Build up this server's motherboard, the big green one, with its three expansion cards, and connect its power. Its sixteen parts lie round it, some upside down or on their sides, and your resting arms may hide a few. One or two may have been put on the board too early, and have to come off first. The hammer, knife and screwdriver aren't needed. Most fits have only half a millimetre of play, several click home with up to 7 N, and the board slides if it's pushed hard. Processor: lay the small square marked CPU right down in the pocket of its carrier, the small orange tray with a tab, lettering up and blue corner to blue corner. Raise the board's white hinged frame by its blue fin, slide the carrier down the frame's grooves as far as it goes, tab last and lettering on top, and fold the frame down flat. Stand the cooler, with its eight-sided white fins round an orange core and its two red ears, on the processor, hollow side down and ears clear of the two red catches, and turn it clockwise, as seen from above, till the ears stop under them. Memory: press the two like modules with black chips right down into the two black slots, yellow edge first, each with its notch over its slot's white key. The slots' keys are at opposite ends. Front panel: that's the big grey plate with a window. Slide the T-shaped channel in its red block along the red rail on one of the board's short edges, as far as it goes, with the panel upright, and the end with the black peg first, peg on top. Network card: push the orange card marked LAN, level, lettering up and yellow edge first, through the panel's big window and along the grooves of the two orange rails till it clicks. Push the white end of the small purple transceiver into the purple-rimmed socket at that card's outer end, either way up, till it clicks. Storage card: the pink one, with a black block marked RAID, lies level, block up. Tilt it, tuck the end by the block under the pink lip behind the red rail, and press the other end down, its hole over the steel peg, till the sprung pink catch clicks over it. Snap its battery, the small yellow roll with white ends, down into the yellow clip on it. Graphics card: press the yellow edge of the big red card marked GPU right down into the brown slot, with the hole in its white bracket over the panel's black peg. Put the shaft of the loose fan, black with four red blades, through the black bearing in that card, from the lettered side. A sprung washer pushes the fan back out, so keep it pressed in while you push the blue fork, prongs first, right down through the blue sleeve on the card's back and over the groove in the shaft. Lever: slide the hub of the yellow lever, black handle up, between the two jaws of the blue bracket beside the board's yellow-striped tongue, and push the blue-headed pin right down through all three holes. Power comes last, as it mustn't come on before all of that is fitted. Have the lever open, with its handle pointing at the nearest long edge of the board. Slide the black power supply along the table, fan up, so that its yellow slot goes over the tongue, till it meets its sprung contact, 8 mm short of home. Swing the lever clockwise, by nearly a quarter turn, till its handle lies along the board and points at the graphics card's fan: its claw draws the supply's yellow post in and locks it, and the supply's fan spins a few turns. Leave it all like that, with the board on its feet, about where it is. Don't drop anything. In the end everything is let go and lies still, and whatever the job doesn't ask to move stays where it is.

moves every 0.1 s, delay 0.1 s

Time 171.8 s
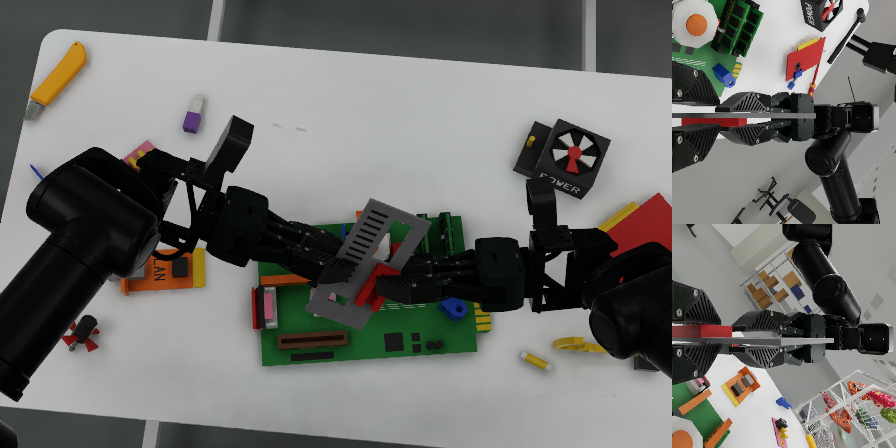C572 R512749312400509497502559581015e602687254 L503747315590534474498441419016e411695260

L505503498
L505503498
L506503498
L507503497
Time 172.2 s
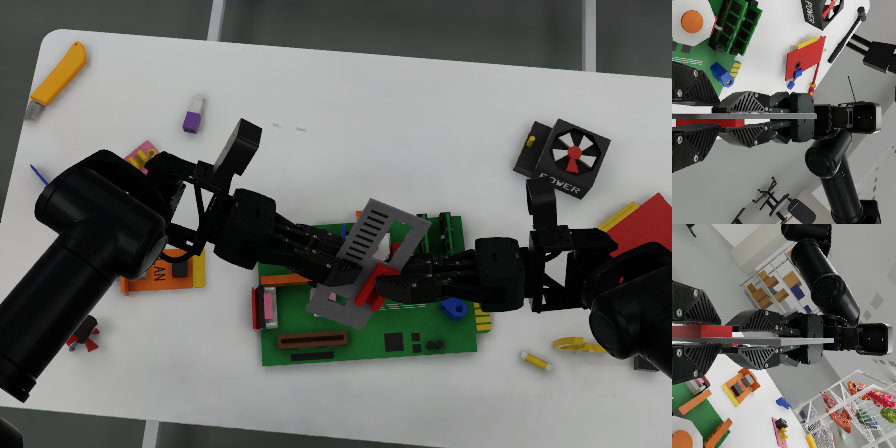C572 R512749312400509497502559581015e602687254 L505748314590534474498441419016e412695260

L505503497
L502502498
hold
L501500499500500500484
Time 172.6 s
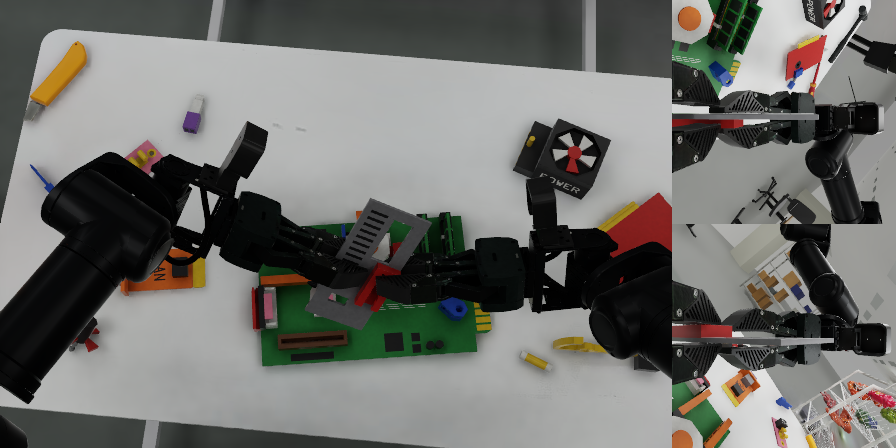C572 R512749312400509497502559581015e602687254 L506748314590534474499441419016e413696260

L501501499500500500484
L501500499500500500490
hold
hold
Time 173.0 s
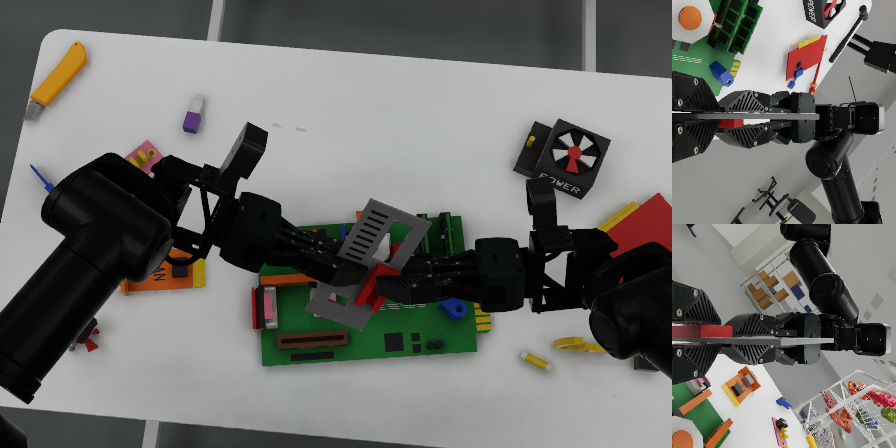C572 R512749312400509497503559581015e602687254 L506749314590534474499441419004e413696260

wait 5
R500500500500500501514
R500500500500500501512
R500500500500500500510
hold
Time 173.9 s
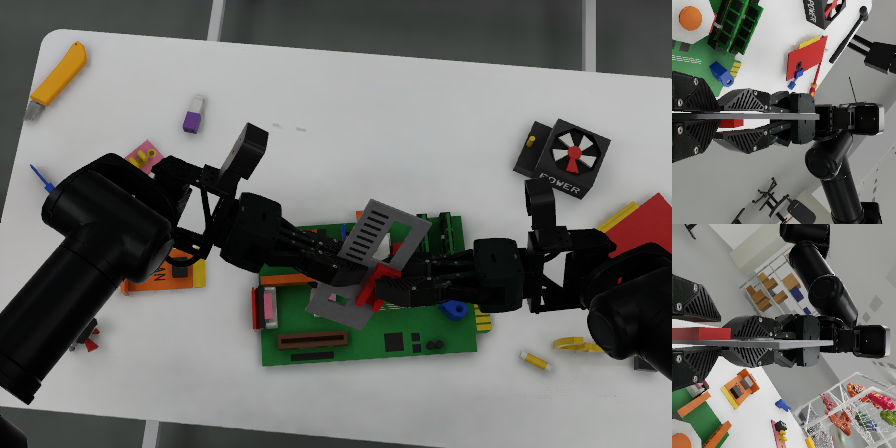C572 R511749312400508496501559581024e601687254 L506749314590534474499441419004e413696260

hold
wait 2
R516499502
R531498502
R532498503
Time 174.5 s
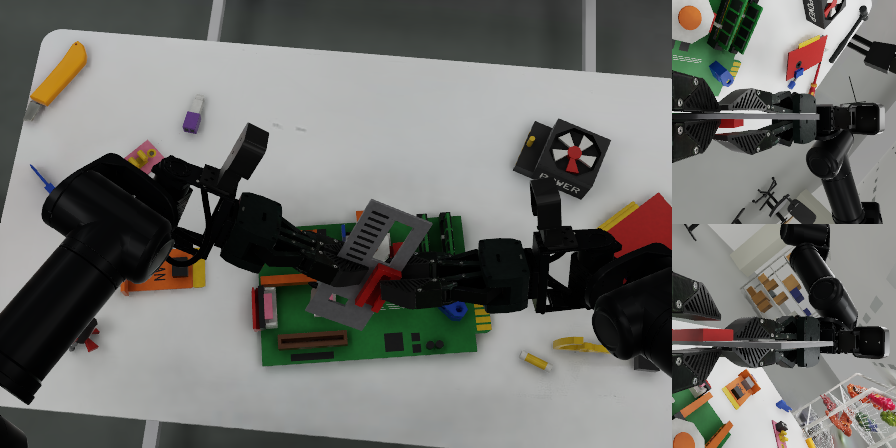C572 R515749311400508496501559581025e603687253 L506749314590534474499441419004e413696260

R531500502502500498500
R533501501504499496500
R528503502503500495500
R510509499505498491474 L493504504498495505497
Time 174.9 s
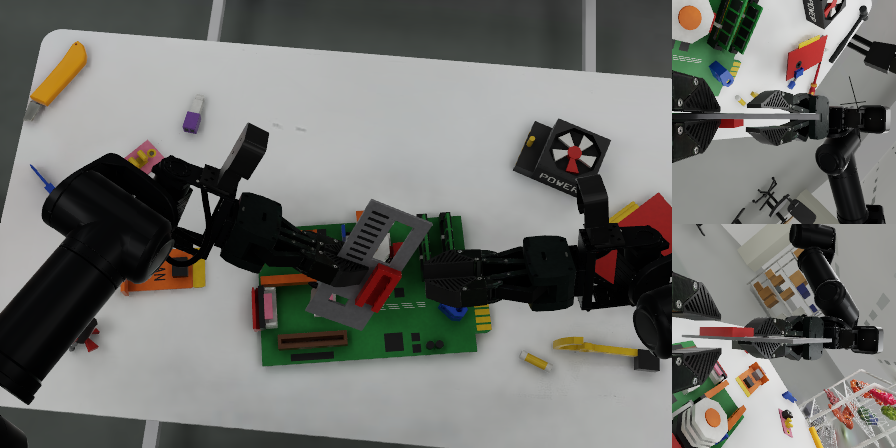C572 R528749312401512496504557582025e607684252 L507749314590534474499441419004e412696260

R496516495508496487474 L487507507496491510497
R491516495510496485483 L481506509496489513497
R492516495510496485500 L482505509496489513497
R492516494510495485500 L482504509496489512497
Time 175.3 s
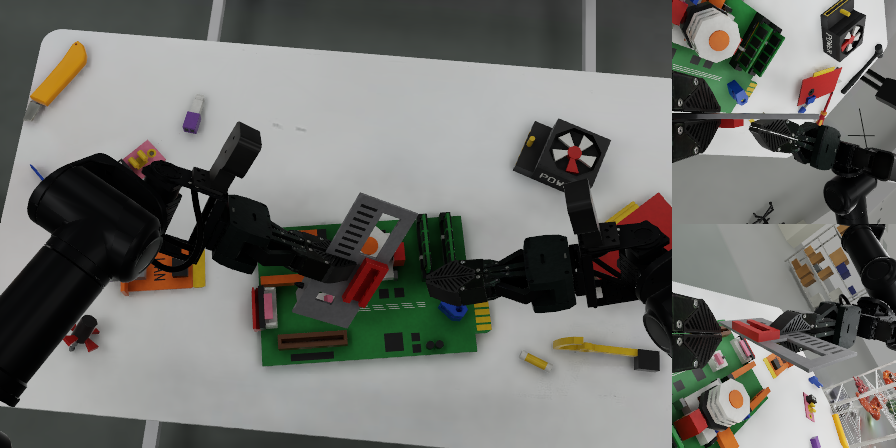C572 R528756311405532495511545588000e611680252 L502752316587546483518438424004e409695259

R492516494510495485500 L481504510496489512497
R492516494510495485500 L480504511496489513497
R492517494509495485500e504494500 L480504511496489513497
R492516494509495485500e502496501 L481503511496488512497
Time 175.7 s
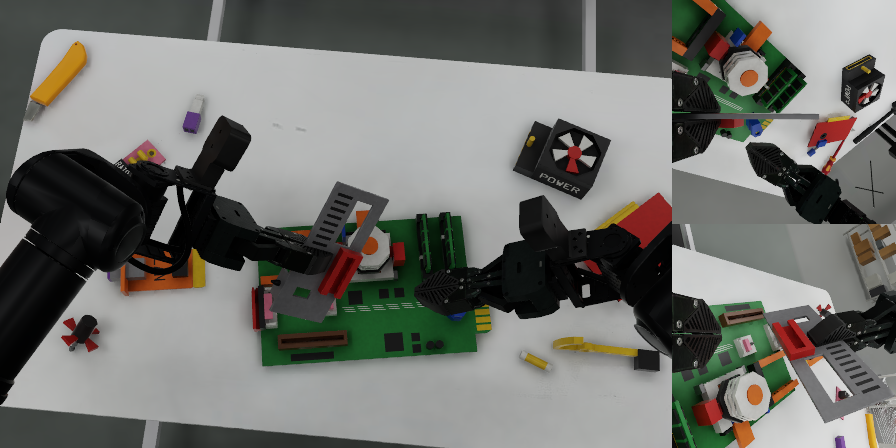C572 R526764310416554496514529595000e613675253 L494755320579562493542439433004e407694258

R491515495510496486500 L482503510496488512497
R491516494510496486500 L482503510496489512497
R491517493509495485500 L483502511496489511497
R490516493509495485500 L483502512496488511497e512503508
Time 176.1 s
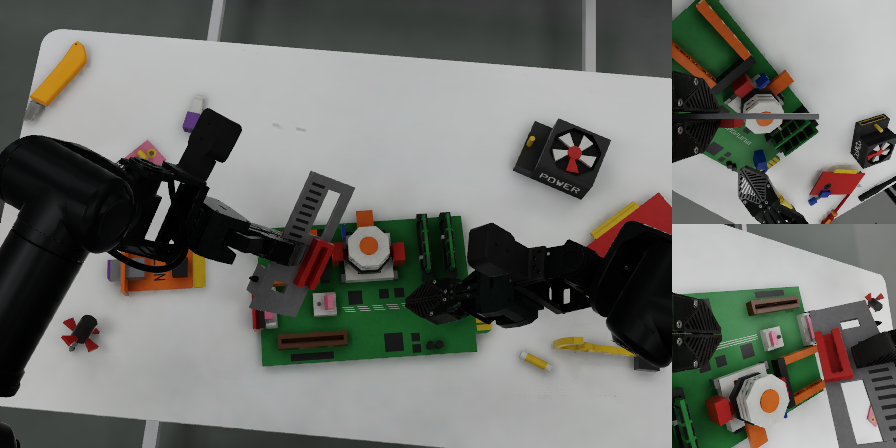C572 R524772308431572501514512598000e613674254 L486758323566575500563445445004e410695259

R489515493510495485500 L482503512496488512497e507497511
R492518494505496491500 L480505512495488513497
R494519495 L482506511495488512497
R500519499 L482507510495488512497
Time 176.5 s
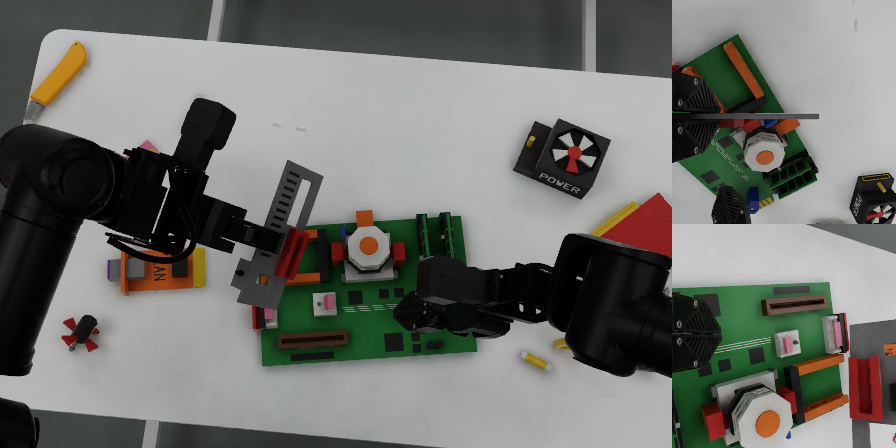C572 R521779307443582506510500600000e610674258 L479760327550586505580456460004e414695263

R501517496 L482508509495488512497e507497510
R499510495 L485508509495489512497
R501507494 L485510507495489513497
R502506494 L488511506495489513497
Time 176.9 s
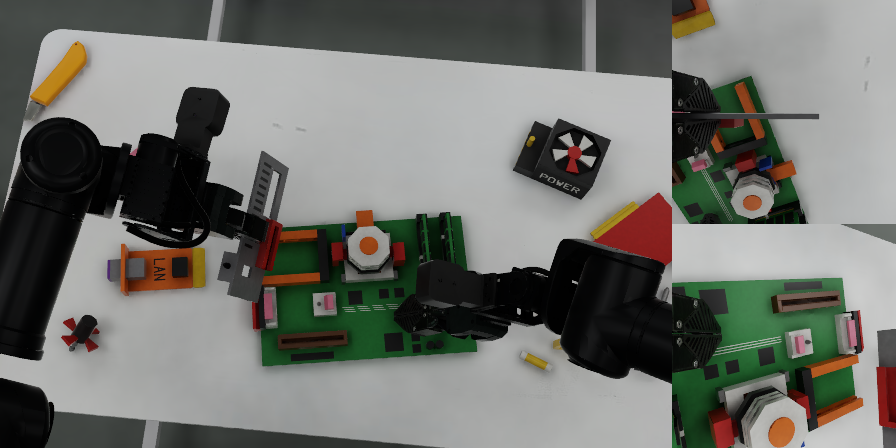C572 R522784307443582506510500600000e608676258 L472763331532594506593470477004e417694266

R502506495499500499500 L488512504494488513497e498491509
R503506495 L490513504495489512497e497490510
R505508494498501499500 L484515503495490515497
R506509493 L490518501495489513497
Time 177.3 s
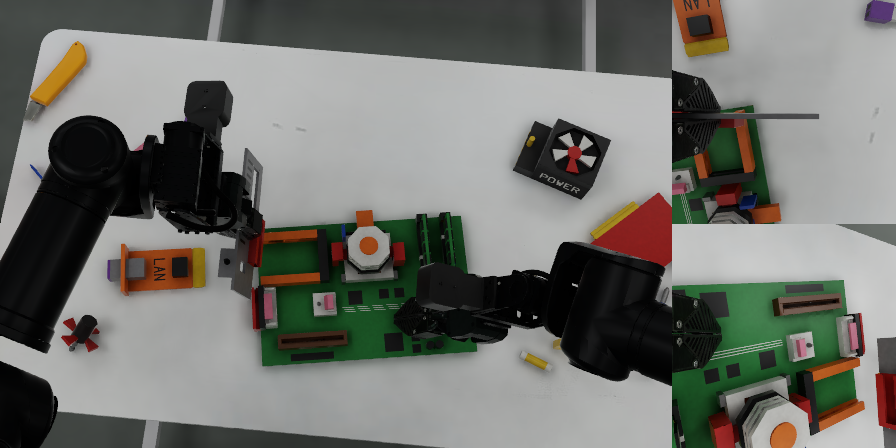C572 R522785306443582505510500600000e608677258 L467767333514599504599487495004e419693269

R506510492498500498500 L497518500496491510497
R506510492498500497500 L497514499497494508497e505497506
R507510492498500497500 L498511498498497504497e498494505
R507510492 L496510498
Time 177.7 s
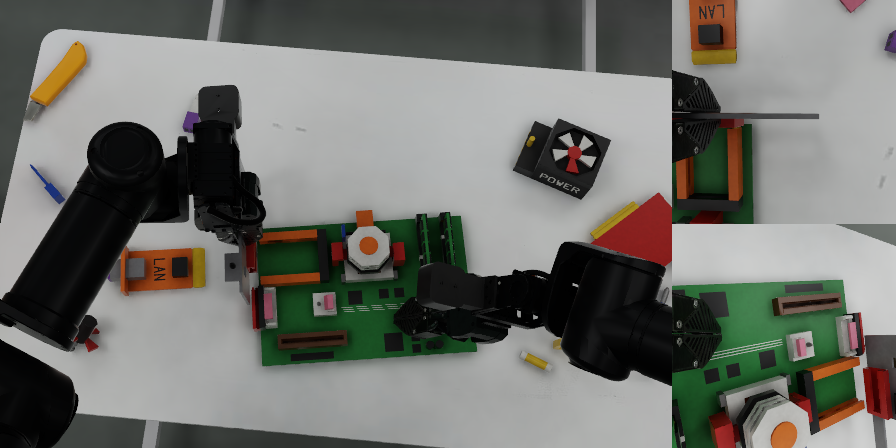C572 R522785306443582505510500600000e608677258 L466773333502600499600499506004e423693271

R506510492 L496510497
R506510492 L497509498
R507510492 L498509497
R507510492 L498509497
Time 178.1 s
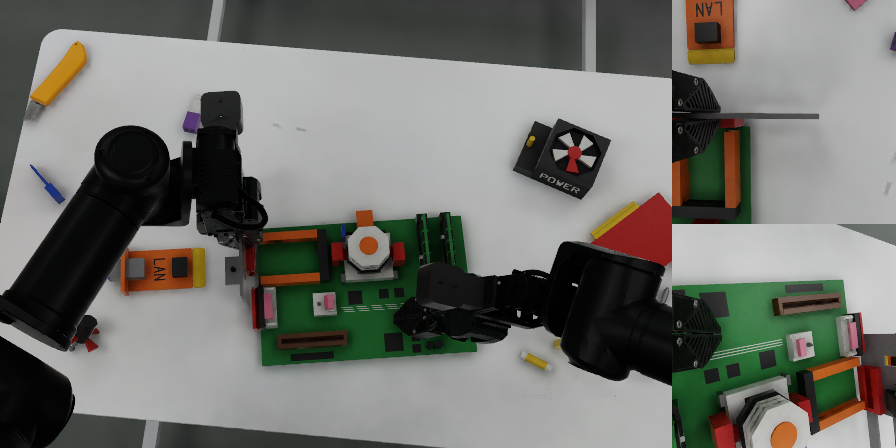C572 R522785306443582505510500600000e608677258 L466776332501600499600500506004e423693272

R507510492 L499508497e496497502
R507510492 L498506498e495495503
R506510492 L497502499
R506510492 L498500501
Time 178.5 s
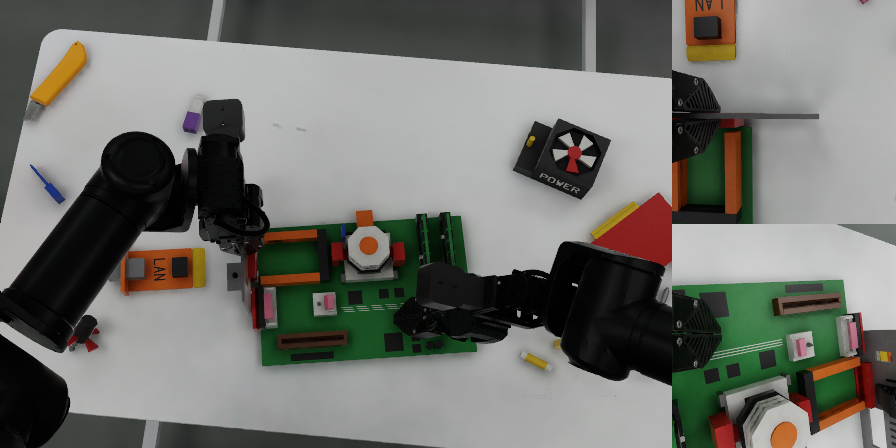C572 R522785306443582505510500600000e608677258 L466779331500600499600500506004e422692272

R507510492
R507510492 L498500501
R506510492 L498500500
R506510492 L498500500
R507510492
R507510492
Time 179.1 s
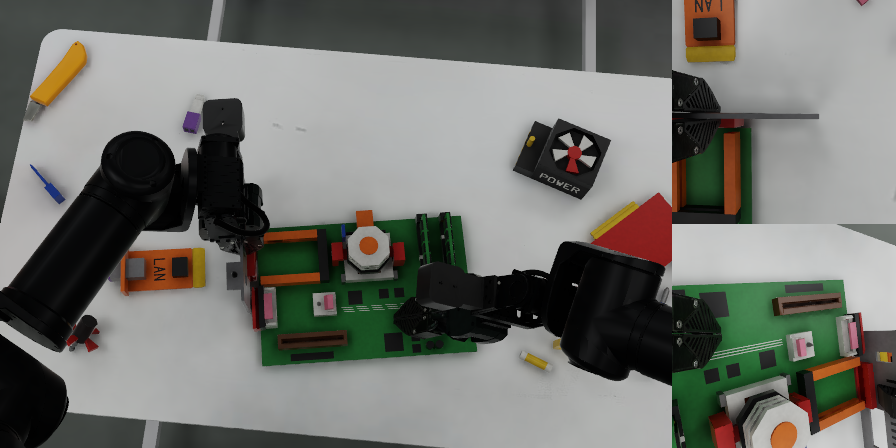C572 R522785306443582505510500600000e608677258 L466779331500600499600500506004e422692272

R506510492
R507510492 L499500499500499501508
R507510492 L499500497
R507510492 L502501494
R506510492 L502501493
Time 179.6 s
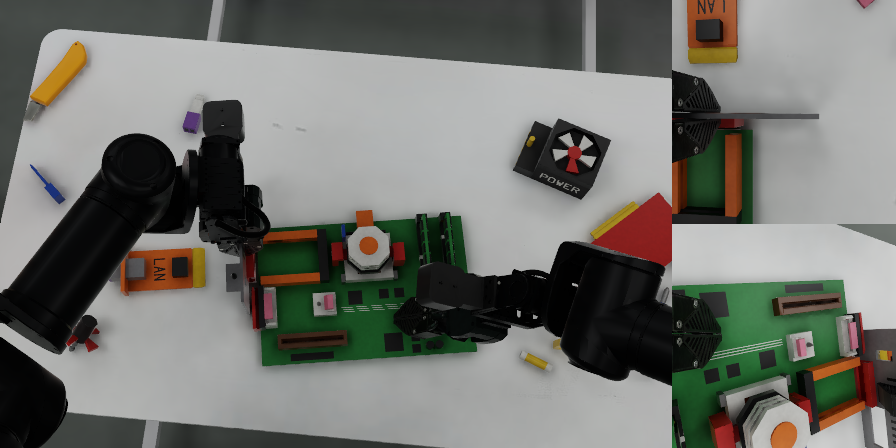C572 R522785306443582505510500600000e608677258 L466779330499600499600501507004e422692271

R506510492 L503500493
R507510492 L502500495
R507510492 L502500496e493496500
R506510492 L501500495e491495500
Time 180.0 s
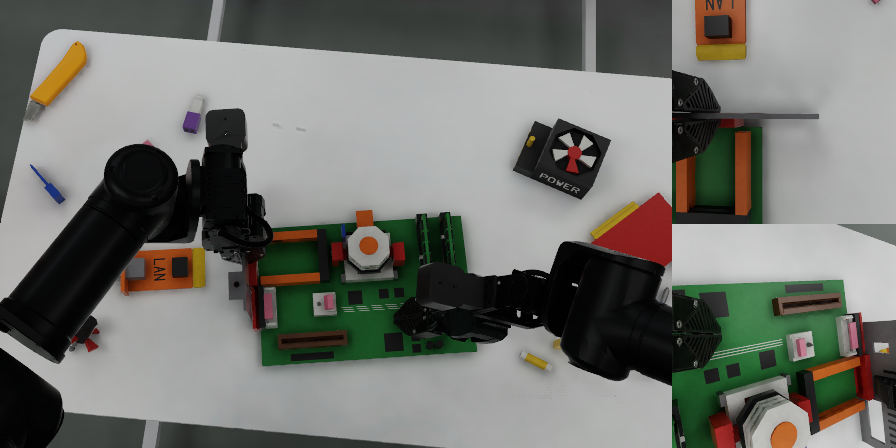C572 R522785306443582505510500600000e608677258 L466780328500600499600501507004e420693270

R507510492 L499499495
R507510492 L501499495
R506510492 L501500494
R507510492 L501500492
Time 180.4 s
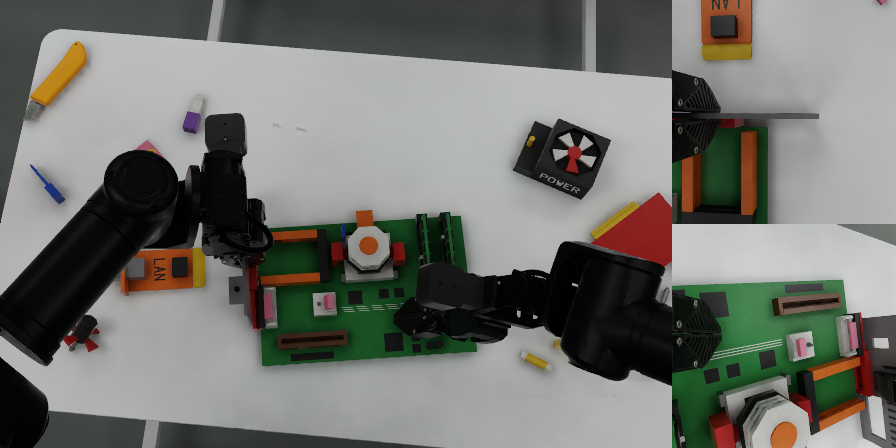C572 R522785306443582505510500600000e608677258 L467779326499600499600501507004e418692269

R507510492 L500500492
R507510492 L500500494e492496499
R507510492 L500500494e491494500
R507510492 L500500493
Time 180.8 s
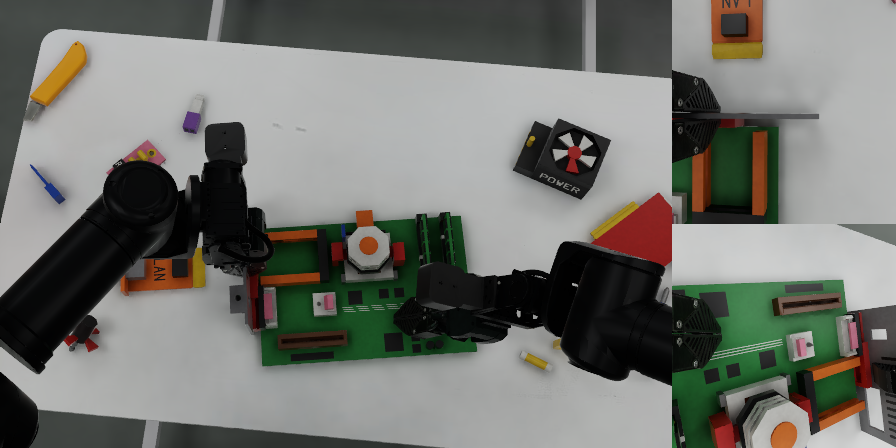C572 R522785306443582505510500600000e608677258 L467780323500600499600500508004e416692268

R507510492 L500500492
R507510492 L500500492
R507510492 L500500493
R507510492 L500500493
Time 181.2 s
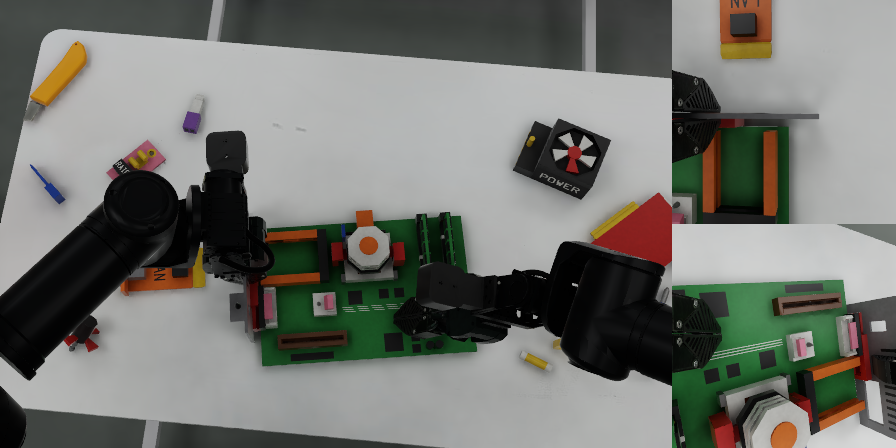C572 R522785306443582505510500600000e608677258 L467779320499600499600501507004e413692267

R506510492 L500500492e492495499
R507510492 L500500493e492494500
R507510492 L500500493
R507510492 L500500493
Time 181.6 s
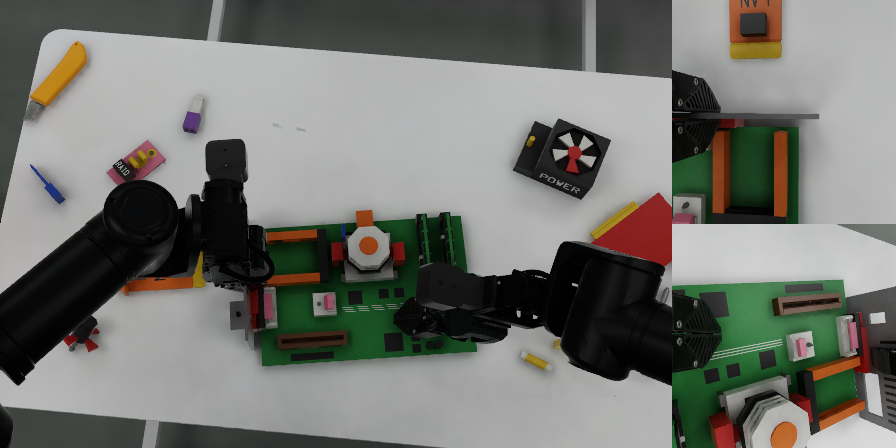C572 R522785306443582505510500600000e608677258 L467779318500600499600500508004e411691266

R507510492 L500500491
R507510492 L500500492
R507510492 L500500492e494495500
R507510492 L500500493e493494501
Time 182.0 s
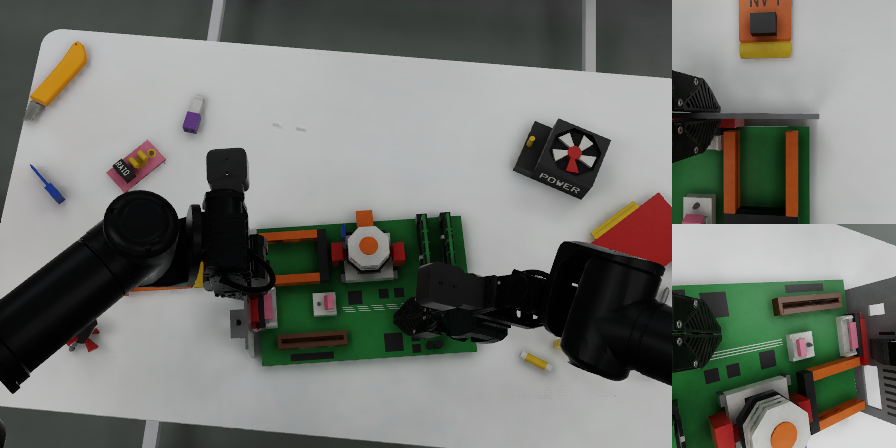C572 R522785306443582505510500600000e608677258 L467779315500600499600500507004e409691264

R507510492 L500500495
R507510492 L500501496
R507510492 L500501495
R507510492 L500501496
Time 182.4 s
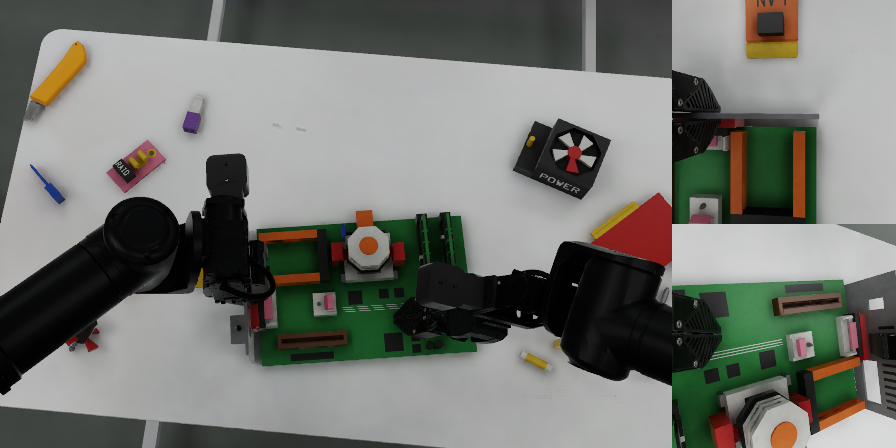C572 R522785306443582505510500600000e608677258 L468779313500600499600500507004e408689264

R507510492 L500501498
R507510492 L500501498
R507510492 L500501498
R507510492 L500501498
R507510492 L500501498
R507510492
R507510492
R507510492
R507510492 L500501499499500500514
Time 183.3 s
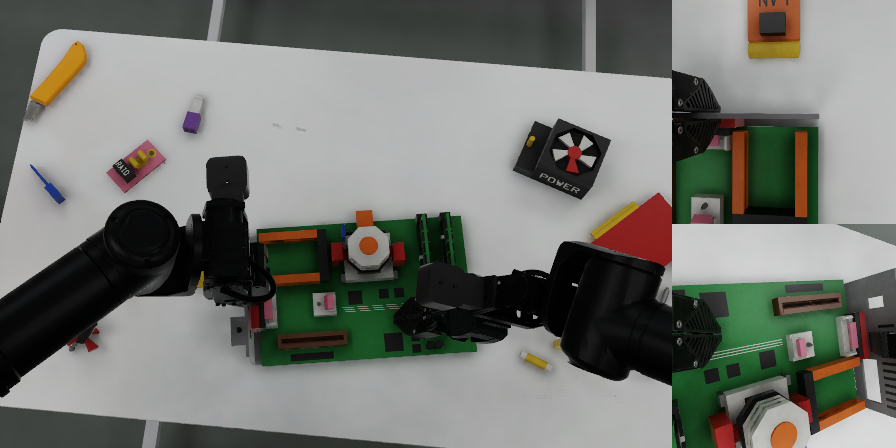C572 R522785306443582505510500600000e608677258 L468779313499600499600501508004e407689264

R507510492 L500501499499500500508
R507510492 L500500500500500500505
R507510492
R507510492
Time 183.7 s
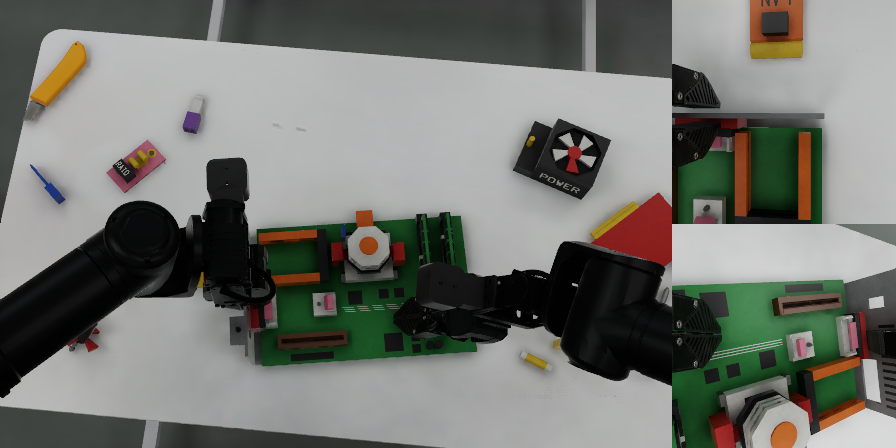C572 R522785306443582505510500600000e608677258 L468780312499600498600501507012e407689264

R507510492
R507510492
R507510492
R507510492
R507510492
R507510492
R507510492
R507510492
R507510492
R507510492 L500482501
R507510492 L500465501
R507510492 L500457504501505499500
R507510492 L497460503500510499500
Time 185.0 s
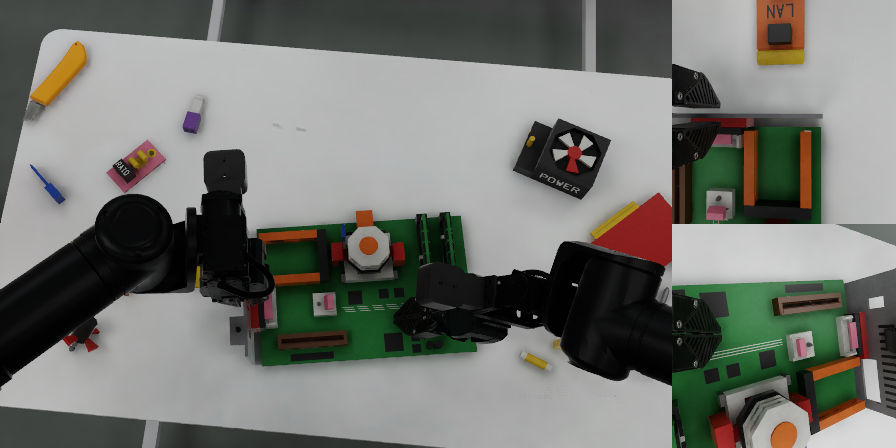C572 R522785306443582505510500600000e608677258 L467771312499600498600501506012e405687265

R507510492 L493473504500514500500e491476515
R507510492 L491485505501516500500e494475517
R507510492 L486493503500518501532
R507510492 L484496504499518501532
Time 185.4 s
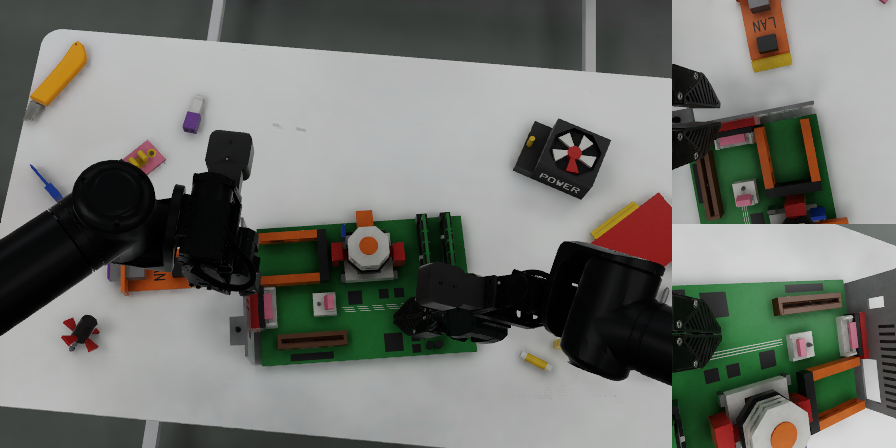C572 R522785306443582505510500600000e608677258 L465761313500600498599500485016e402679269

R507510492 L481498506500517501524
R507510492 L481500505500517501508
R507510492 L480502504499517501500
R507510492 L479503505499517500500e500488508
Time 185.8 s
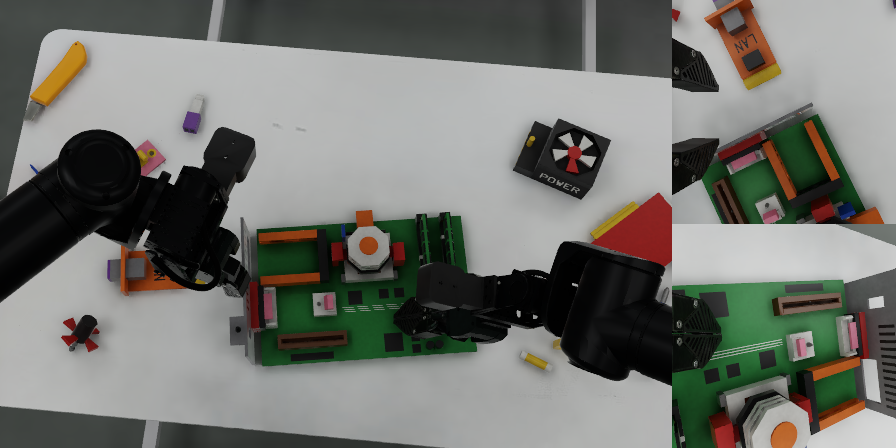C572 R522785306443582505510500600000e608677258 L458761314498600498591501460043e402675272

R507510492 L479504506500517500500e499488507
R507510492 L475504506500518501500
R507510492 L475505505499518501500
R507510492 L477505506500517500500
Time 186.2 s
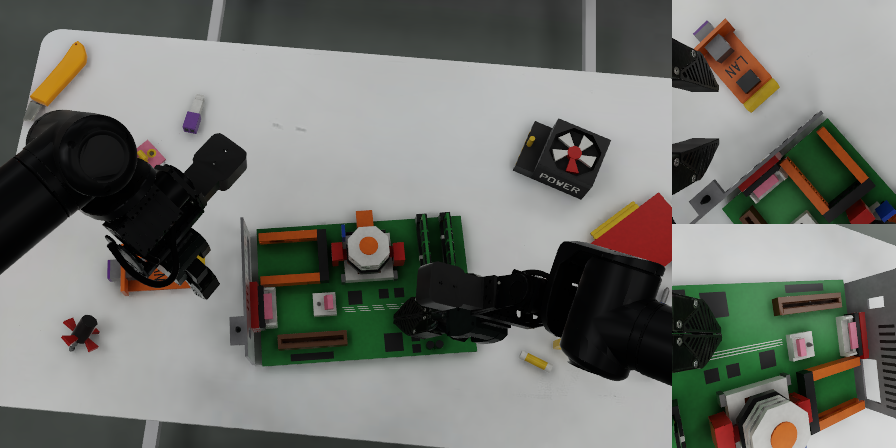C572 R522785306443582505510500600000e608677258 L448763317497600498578501437043e402671275

R507510492 L478506504500517500500e487480500
R507510492 L477507502499518500500e484471501
R507510492 L472508503499519501500
R507510492 L472508502499519502500
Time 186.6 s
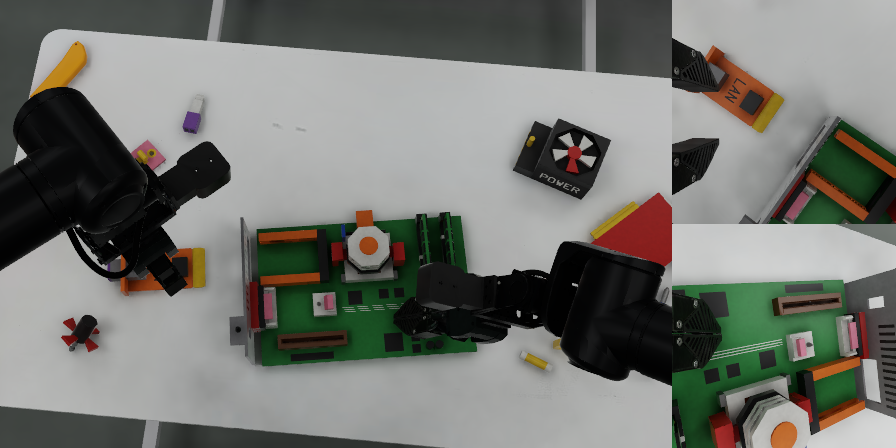C572 R522785306443582505510500600000e608677258 L439766320498600499560500420043e398665274

R507510492 L472509501499519502500
R507510492 L474509501499518501500
R507510492 L472509501499517501500
R507510492 L473508501499517501500
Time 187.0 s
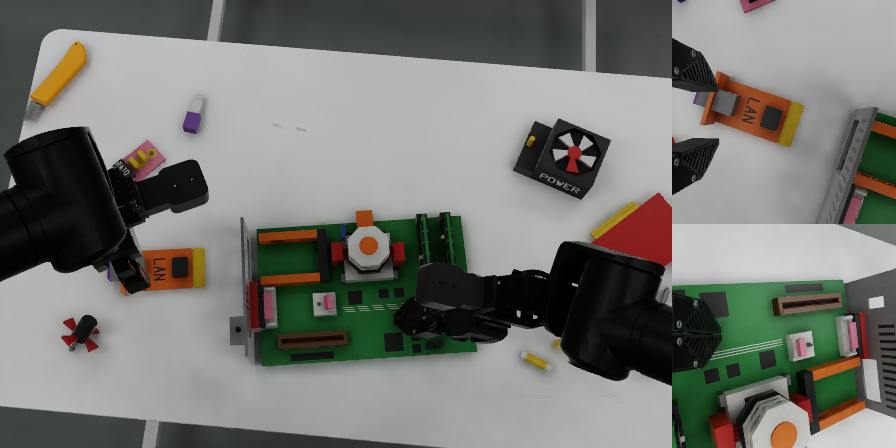C572 R522785306443582505510500600000e608677258 L429769322497600500536501407043e393658272

R507510492 L474508501499518501500
R507510492 L475508501499516501500
R507510492 L482505499499509501500
R507510492 L490508499500503501500
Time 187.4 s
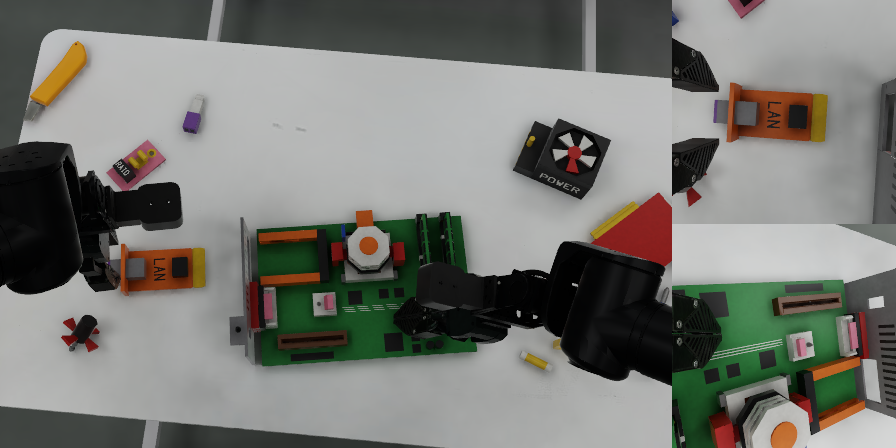C572 R522785306443582505510500600000e608677258 L420772323496600500513500401043e390655269

R507510492 L495511500500502500500
R507510492 L495513498
R507510492 L496511498499501501500
R507510492 L497510499
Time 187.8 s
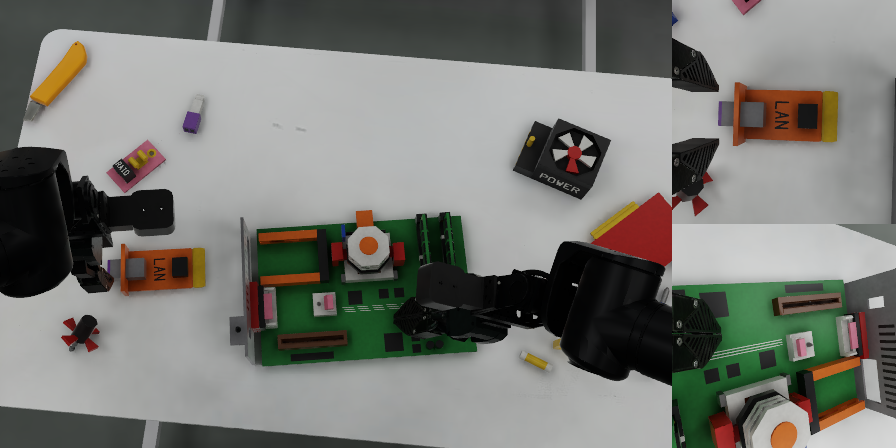C572 R522785306443582505510500600000e608677258 L418775324496600500510501400043e390656269

R507510492 L498509499500502500500
R507510492 L497509498
R507510492 L496509498
R507510492 L497507498
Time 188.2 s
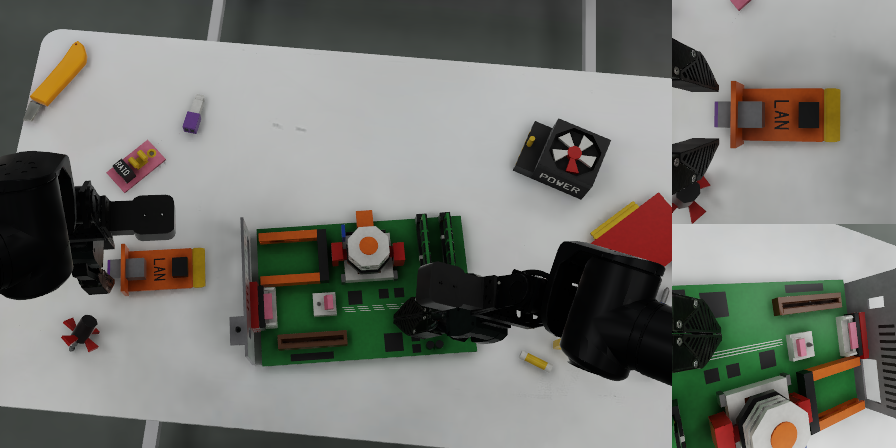C572 R522785306443582505510500600000e608677258 L418778324496600501508501400043e390657269

R507510492 L498504498
R507510492 L499502498
R507510492 L499502499
R507510492 L499502499
R507510492 L500501498
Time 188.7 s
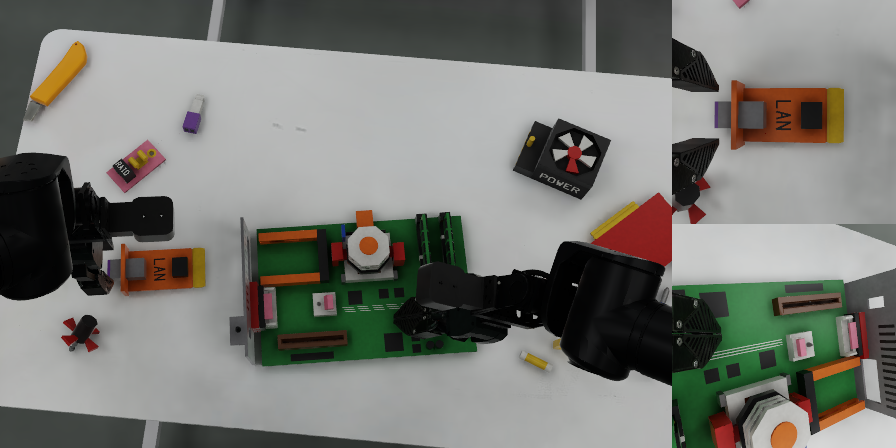C572 R522785306443582505510500600000e608677258 L417779324496600500508501400043e391658270

R507510492
R507510492
R507510492
R507510492
R507510492 L499513500
R507510492 L497526501499501500500
R507510492 L496524500
R507510492 L496516500
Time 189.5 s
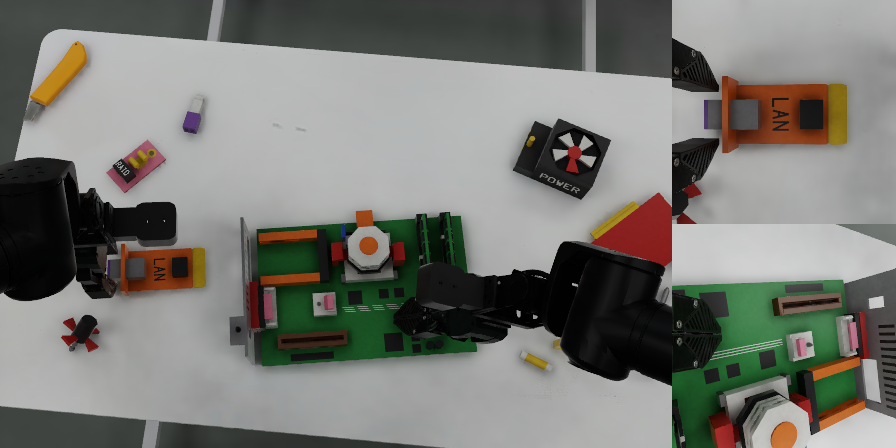C572 R522785306443582505510500600000e608677258 L417786324496600500507500400043e393660271

R507510492 L499507500
R507510492 L500502500
R507510492 L500500501501500500473
R507510492 L500500501501500500473
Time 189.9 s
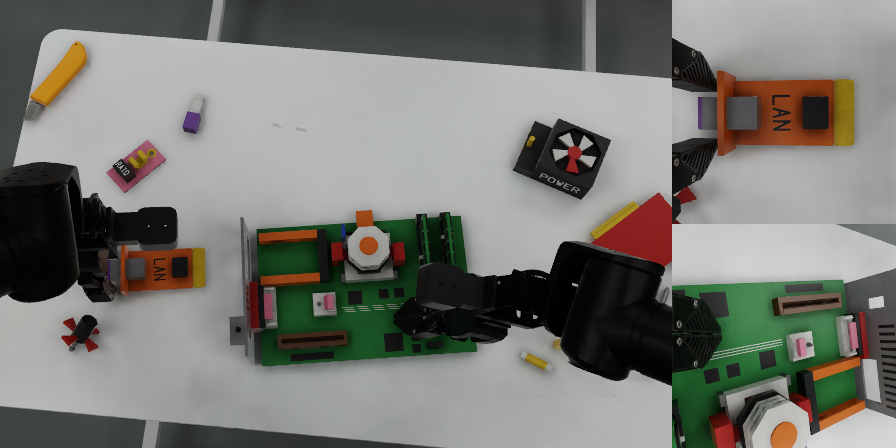C572 R522785306443582505510500600000e608677258 L416789323496600499507500400040e394662272

R507510492 L500499500500500500479
R507510492 L499499501500500500489
R507510492 L499499501500500500489
R507510492 L500500501500500500489
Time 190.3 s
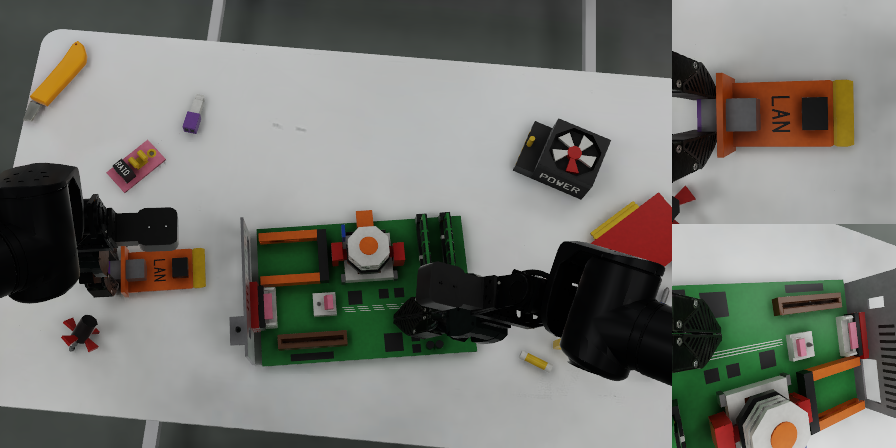C572 R522785306443582505510500600000e608677258 L416789323496600499507500400028e394662271

R507510492 L500488501
R507510492 L500477501
R507510492 L501466503
R507510492 L501461502
R507510492 L501475503
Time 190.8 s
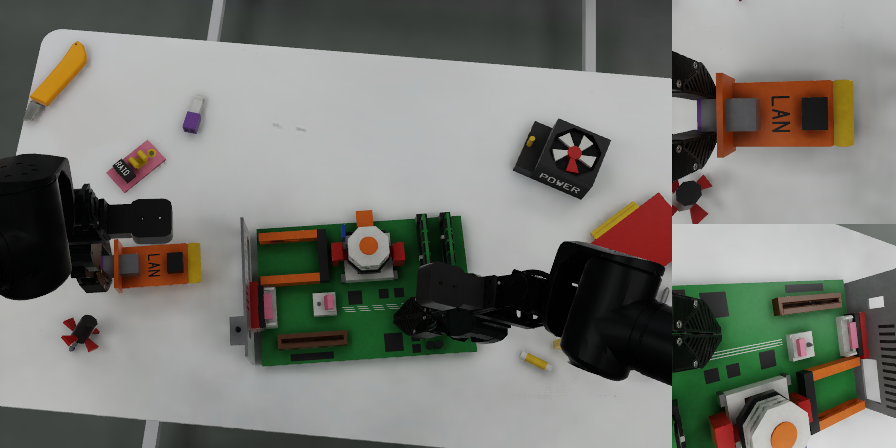C572 R522785306443582505510500600000e608677258 L416779323495600499507499400028e391658270

R507510492 L502492502
R507510492
R507510492
R507510492
R507510492
R507510492
R507510492
R507510492
R507510492 L513504501500500499490
R507510492 L524508502500500497490
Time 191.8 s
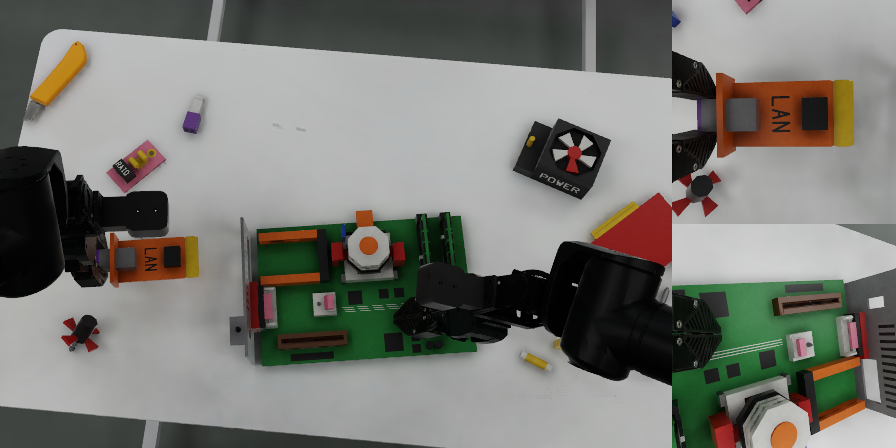C572 R522785306443582505510500600000e608677258 L417775324496600500507500400028e389656269

R507510492 L527509502500500497490
R507510492 L518507503501500498490
R507510492 L512504502
R507510492 L506507501
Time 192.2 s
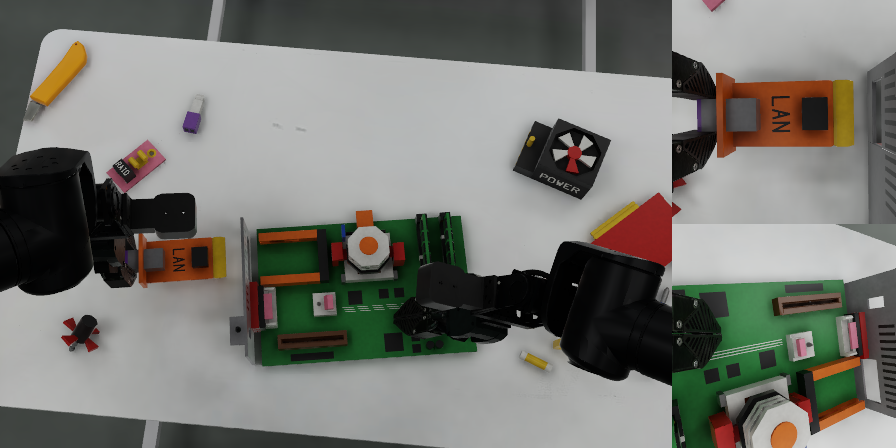C572 R522785306443582505510500600000e608677258 L426778324499600500506500400028e393658272

R507510492 L504509501
R507510492 L503509500
R507510492 L502508501
R507510492 L502507501
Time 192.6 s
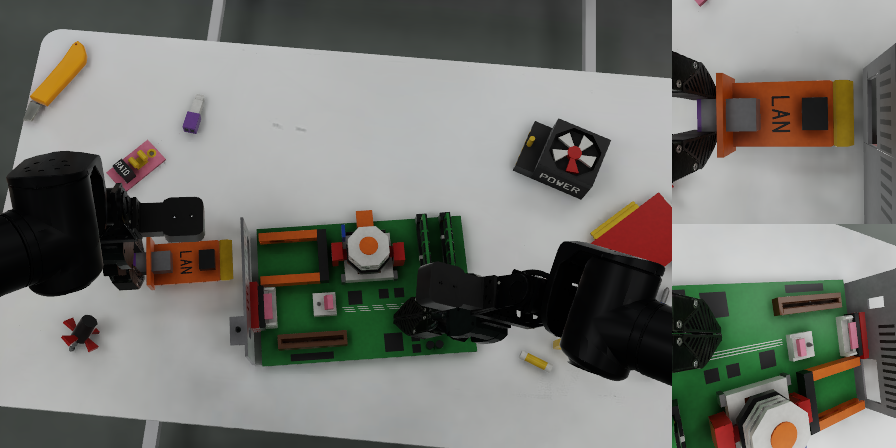C572 R522785306443582505510500600000e608677258 L428781324499600500506500400028e394660273

R507510492 L502507501
R507510492 L503507501
R507510492 L502505501
R507510492 L501503501
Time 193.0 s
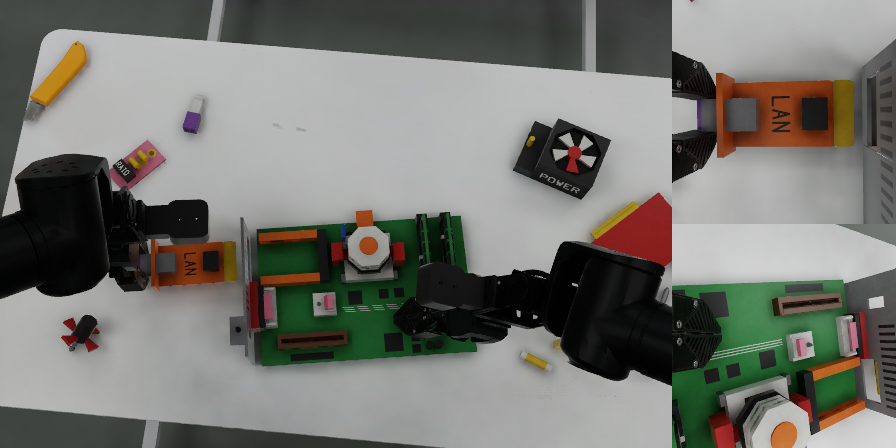C572 R522785306443582505510500600000e608677258 L428784324499600500506500400028e396661274

R507510492
R507510492
R507510492
R507510492
R507510492
R507510492
R507510492
R507511491
R508512490498500498500
R508513490498500497500
R509513489498500497500
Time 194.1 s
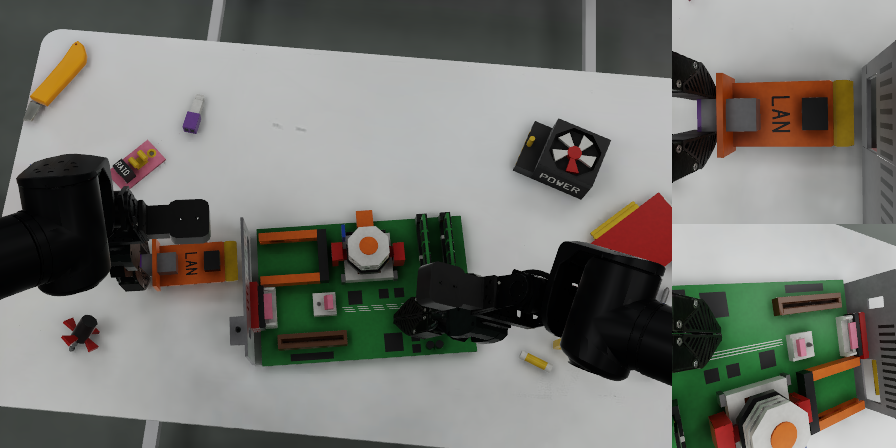C572 R522785306443582505510500600000e608677258 L429784325499600500507500400028e396662274

R509513489498500497500
R508513489498500497500
R508513489498500497500
R508513489498500497500
R508513489498500497500
R509513489498500497500
R509513489498500497500
R508513489498500497500
R508513489498500497500 L501500499
R508513489498500497500 L503499499499499500490
R508513489498500497500 L506500500
R509513489498501497500 L510500501
R509513489498501497500 L509500501
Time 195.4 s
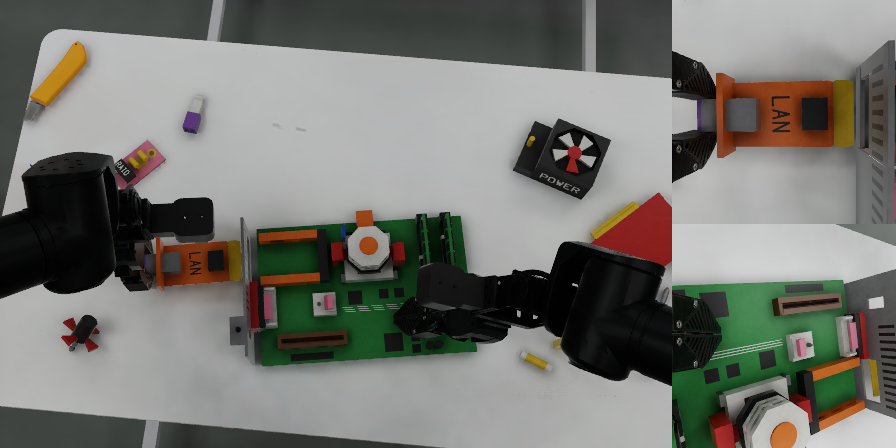C572 R522785306443582505510500600000e608677258 L430784325499600499507499400028e397662275

R508513489497500497500 L509500500
R508513489497500497500 L510500500
R509513489497500497500 L511501500
R509513489498500497500 L510500500
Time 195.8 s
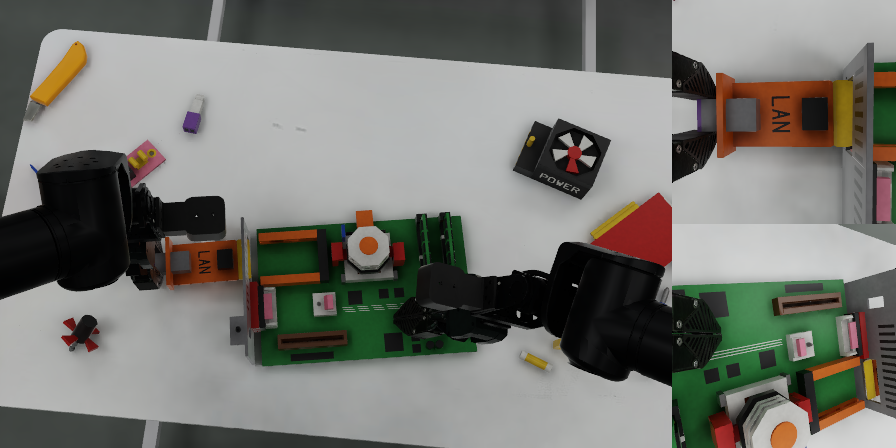C572 R522785306443582506510500599000e608677258 L434785325499600499508499400028e399663276

R509513489498500497500 L507500500
R509513489497500497500 L506500500
R508513489497500497500 L507500500
R509513489498500497500 L508500500
